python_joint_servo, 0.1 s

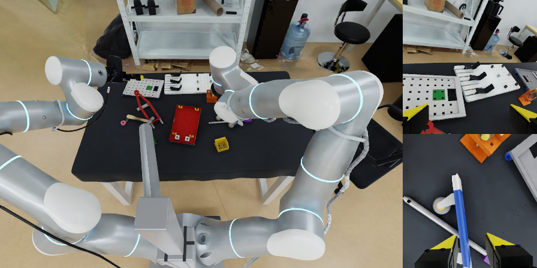R joints 63 -48 -46 122 -34 50 3, 608 -189 108, 19 -17 -97, 71 -66 26, 29. L joints 19 -24 -7 117 10 88 30, 697 278 206, 59 -50 -63, -33 -87 37, 85. Camera -115 -42 965, 55 -1 -84, 1 -100 2
right.servo_j([1.108, -0.840, -0.798, 2.124, -0.598, 0.872, 0.055])
right.gripper.move(0.029)
left.servo_j([0.331, -0.419, -0.128, 2.047, 0.169, 1.534, 0.524])
left.gripper.move(0.085)

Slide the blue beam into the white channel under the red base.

right.servo_j([1.119, -0.867, -0.785, 2.116, -0.604, 0.842, 0.052])
right.gripper.move(0.028)
